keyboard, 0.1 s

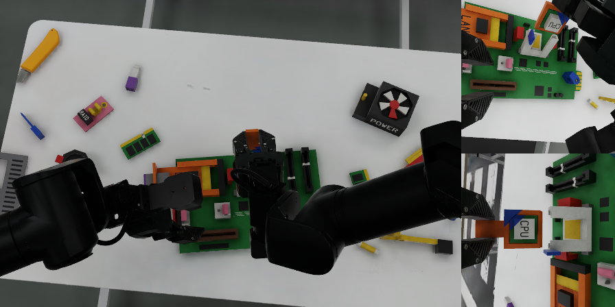R 41 995 348, -5 71 70, -100 0 -7, 24. L -67 1018 203, 49 87 8, 15 0 -99, 36. Camera 1158, 0 95 31, 100 0 0

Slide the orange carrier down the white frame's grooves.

R> d1 f3 s2 x12
